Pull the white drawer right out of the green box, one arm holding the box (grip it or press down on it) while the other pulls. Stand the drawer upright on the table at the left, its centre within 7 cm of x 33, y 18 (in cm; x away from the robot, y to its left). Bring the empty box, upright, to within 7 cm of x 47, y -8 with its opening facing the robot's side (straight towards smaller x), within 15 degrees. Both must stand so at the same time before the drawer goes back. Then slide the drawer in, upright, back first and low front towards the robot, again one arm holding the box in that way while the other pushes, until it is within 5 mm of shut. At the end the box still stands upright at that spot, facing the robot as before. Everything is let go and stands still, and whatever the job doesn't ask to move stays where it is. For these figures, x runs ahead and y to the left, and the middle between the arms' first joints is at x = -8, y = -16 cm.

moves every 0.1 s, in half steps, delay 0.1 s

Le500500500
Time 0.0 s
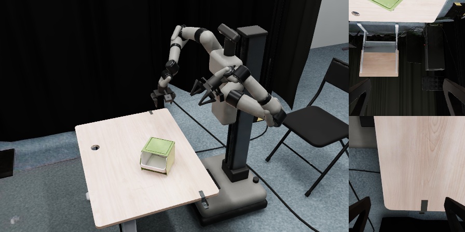C534 R476782691503600501406503465089e505694760 L516710591426561471537500407090e612730585

L496502499503500499500e497500497
L494498493504500500500e495500496
L493496489508500501500e491500495
L491490484511500504500e489502494
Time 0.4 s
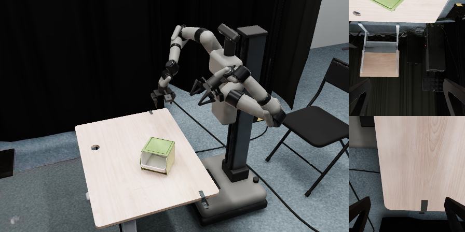C534 R476782691503600501406503465089e505694760 L516710590426561472537502407090e611730585

L488488481513498505500e488502491
L485484477517498506500e485502490
L482484474521498506500e481502487
L481482472523498506500e480502486
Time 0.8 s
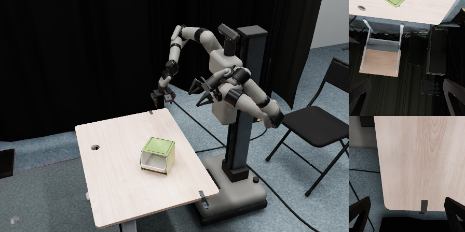C534 R476782691503600501406503465089e505694760 L513707586424562479537514408090e608731583

L478482468523498506500e478502485
L474482467525498507500e476500485
L473482464528498506500e474500484
L470484465530500507500e470500483
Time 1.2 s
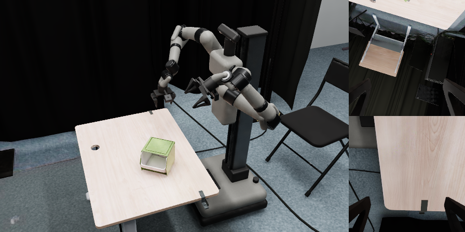C534 R476782691503600501406503465089e505694760 L509704580422562490537532413090e603731580

L466486464530500505500e468498484
L465488463530500505500e466496483
L460490464531498503500e466494483
L457496467533500502500e463494484
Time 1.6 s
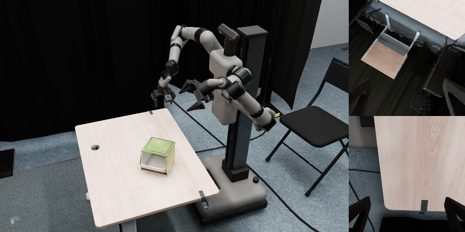C534 R476782691503600501406503465089e505694760 L502702573421561504536552422090e597731577

L453500472532502499500e461492484
L450504473533500497500e459490485
L446506480532502495500e459488485
L444512484530502494500e458484487
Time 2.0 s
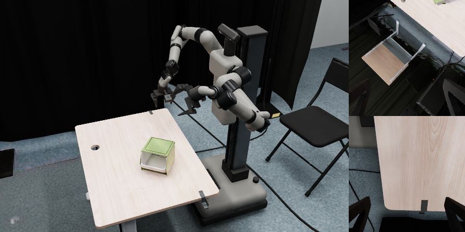C534 R476782691503600501406503465089e505694760 L492703567422559520536569437090e589729573

L442518489529502491500e458482487
L441522497529502490500e457480488
L441528504528504487500e457478490
L443530511525504484500e456476492
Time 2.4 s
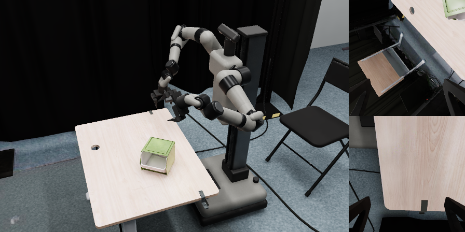C534 R476782691503600501406503465089e505694760 L480709565428559535541578453090e581726571

L443536515521504482500e458472493
L447540521518504479500e459470495
L452544525517504478500e461470496
L457548531513504477500e464468499
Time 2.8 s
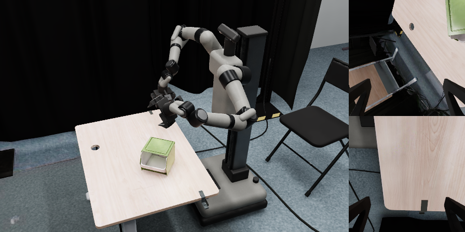C534 R476782691503600501406503465089e505694760 L469718569438562548552578465090e572720570

L465552532510502474500e466466500
L471554532508502473500e467466503
L478556530503502474500e469464503
L485560529502502473500e470464506
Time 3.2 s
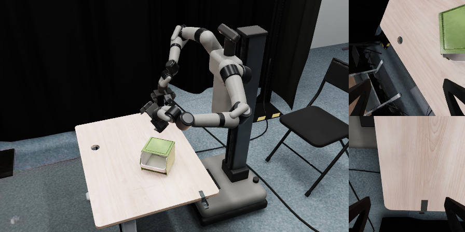C534 R476782691503600501406503465089e505694760 L462731576453569554566569469090e565714570

L495558526500502472500e474462507
L501558520495500473500e478462509
L508556514493500474500e480464508
L514556507491498473500e482464508
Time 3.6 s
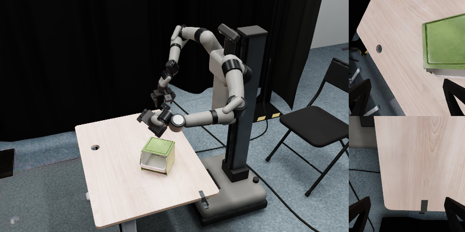C534 R476782691503600501406503465089e505694760 L461745581469578555579553468090e560707571

L522556499489498472500e486464510
L525550495486498475500e488466510
L529544485485496477500e490466509
L532540482484496479500e492468510
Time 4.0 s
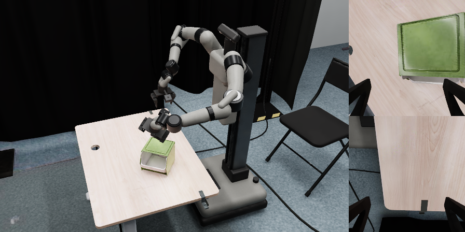C534 R476782691503600501406503465089e505694760 L466757581485586548588534466090e557700573

L534536476484496479500e492472510
L533532474485498482500e492474510
L535528470485498484500e494476511
L535524470485498484500e497478508
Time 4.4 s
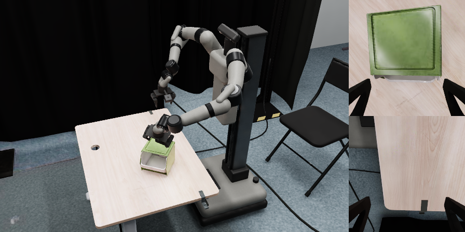C534 R476782691503600501406503465089e505694760 L474765577497592539592517466090e556695575

L529516473486496486500e499480508
L528514472487496489500e500482506
L527512474489498490500e500486506
L519510477490498492500e499490504
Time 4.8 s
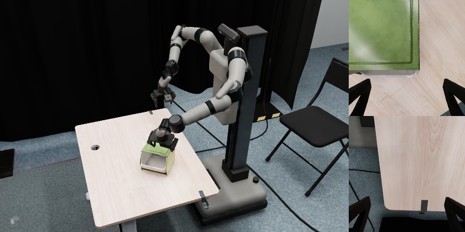C534 R476782691503600501406503465089e505694760 L480769572505595531594505467090e556691577

L514506486493498495500e499492504
L509506493e499496502
L504504495e500500500
hold
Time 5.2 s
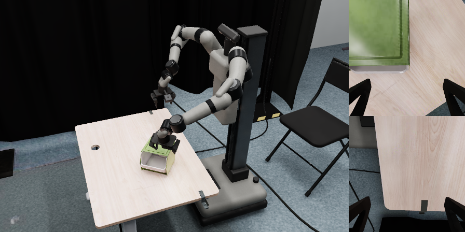C534 R476782691503600501406503465089e505694760 L482770569508596528595502468090e555689578

hold
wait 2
L500502494498500499460
L500502489499500497460
L499504485499500497460
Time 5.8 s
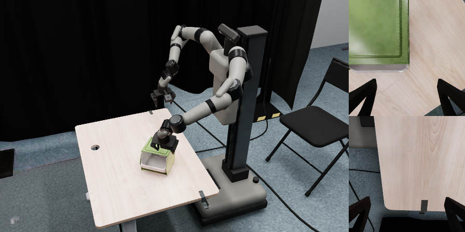C534 R476782691503600501406503465089e505694760 L482770568508596527595501469065e555690578

L498506482500500500473
L503532492501502498488
L504556501
L504570512
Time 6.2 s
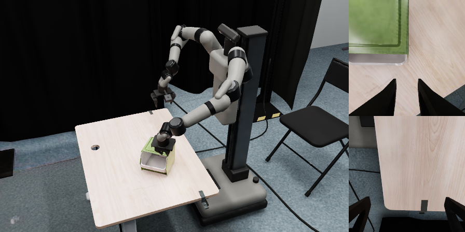C534 R476782691503600501406503465089e505694760 L481773565508596526595501470027e553692578

L501564513
L501550509
L500528504
L500522504
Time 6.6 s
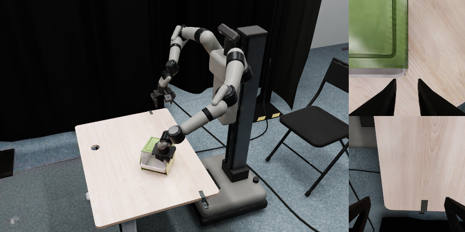C534 R476782691503600501406503465089e505694760 L482785566509596527595500470027e550698578

L499524504
L499526504
L502524505
L502518505
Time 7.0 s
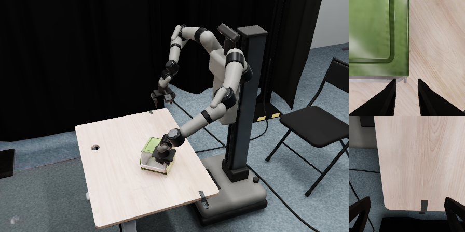C534 R476782691503600501406503465089e505694760 L482789566509596526595500470027e549700578

L499514504
L499510504
L500512504
L500512504
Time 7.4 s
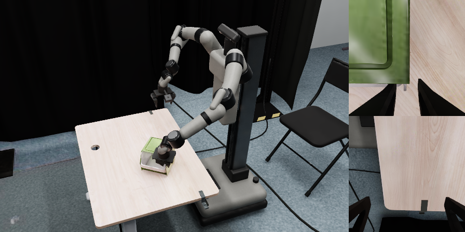C534 R476782691503600501406503465089e505694760 L482792567509596526595500470027e549702578

L500514504
L500508504
L499504502
L499502502500500500473
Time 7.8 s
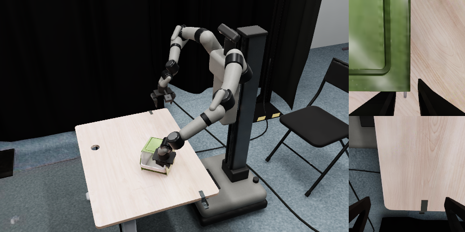C534 R476782691503600501406503465089e505694760 L482793567509596527595500470027e548703579

L501500503500500500473
L501500503502500501488
hold
hold
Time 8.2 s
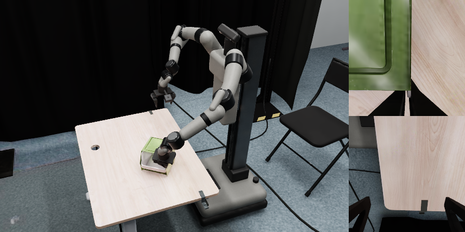C534 R476782691503600501406503465089e505694760 L482793567508596527595500470004e548703579

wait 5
L501496503
L502488501
L500480504500496500496
L502476507497492501496
Re499482491 L502478522497478503496
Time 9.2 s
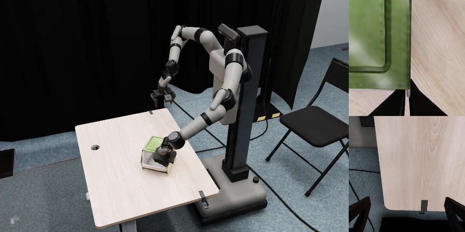C534 R476782691503600501406503465089e505694760 L483793569509596528596500470004e550701578

Re498478489 L508482535499466504496
R493494495 L510484547499462504496
R492494493 L508482548499460504496
R504502500 L505482551499460504496
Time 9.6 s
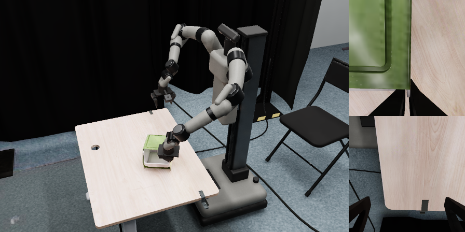C534 R476782691503600501406503465089e505692759 L486792578503596529600499493004e558694577

R504504500 L504484553499462504496
Re500480489 L501486556499462504496
Re500480489 L500486558499460504496
R494494500 L499486559497460503496
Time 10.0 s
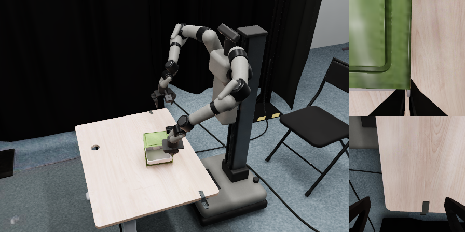C534 R477783691504600501406504465089e505690758 L489792590495596528598499522004e563689577

R496496499 L497488561497462503496
R504502501 L494488562499462502496
R501502503 L493490564499462502496
L489492569499462504496
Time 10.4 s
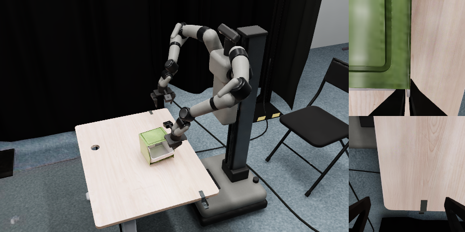C534 R475782690502600501406502465089e505689758 L491792601487596524587499550004e563688577

Re499484491 L486492574499464504496
Re500482489 L488498562499470502496
R496496499 L486506548499476502496
R495498496 L491510524499488502496
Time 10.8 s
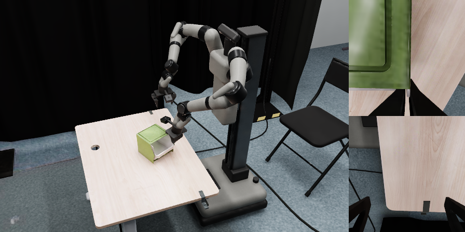C534 R476783691503600501406503465089e505687756 L490792614481596520571500570004e559693577

R499502497 L494510511
R487496484496500499460 L497504501500500500523
R474492473492498497460 L500502500500500500523
R464490465489498496460 L501502503500500500518
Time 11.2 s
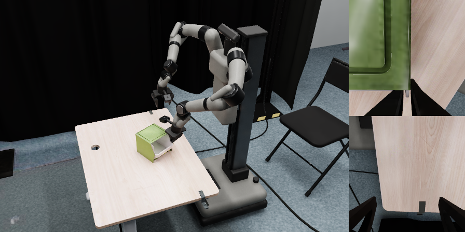C534 R473781688502600499407501464065e504688756 L489793617480596520569500572016e557696577

R469492463490498492473
R467492462490498492489 L497494497
R468494458490498492500 L499488497
R468494460489498494500 L502464494
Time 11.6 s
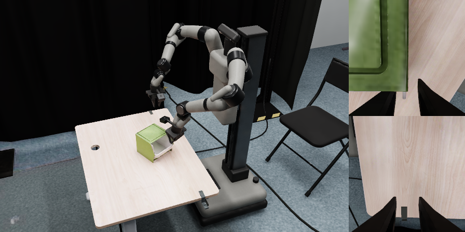C534 R464778680504600491407500462027e500689753 L489794617480596520569500573026e558695577

R470494461489498494500 L505440491
R470494461490498492500 L508426484497506501500
R468494458490498492500 L509426482496512500500
R469492457488496491500 L504444484493526502500
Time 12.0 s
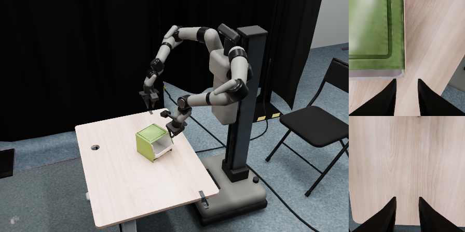C534 R456775672506599484408499461027e497692749 L490783616480596521571500570026e561689577

R469492457488496491500 L504464484493536502500
R468494460490498492500 L500484483493538502500
R468494458490498492500 L494492483495538502500
R474494454489498494500 L487496482495540502500
